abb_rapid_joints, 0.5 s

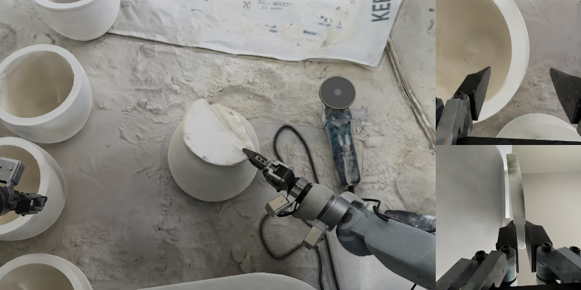R joints -50 47 -42 63 -53 6 57, 422 -132 185, 71 70 -1, 0 1 100, 9. L joints 38 -12 30 -112 -87 42 -21, 375 324 233, 29 -10 -95, -34 -94 -1, 60. Camera 94 -23 1201, 33 -5 -94, -14 -99 0
T_ROB_R: MoveAbsJ [-49.6,46.9,-42.0,62.6,-53.0,5.7,56.5], vmax, fine, tool0;
T_ROB_R: g_MoveTo 9.2;
T_ROB_L: MoveAbsJ [37.6,-12.0,30.0,-112.2,-86.8,42.0,-21.5], vmax, fine, tool0;
T_ROB_L: g_MoveTo 59.8;

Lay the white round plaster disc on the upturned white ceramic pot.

T_ROB_R: MoveAbsJ [-49.3,48.8,-42.2,59.7,-53.4,6.4,57.6], vmax, fine, tool0;
T_ROB_R: g_MoveTo 0.0;
T_ROB_L: g_MoveTo 60.2;
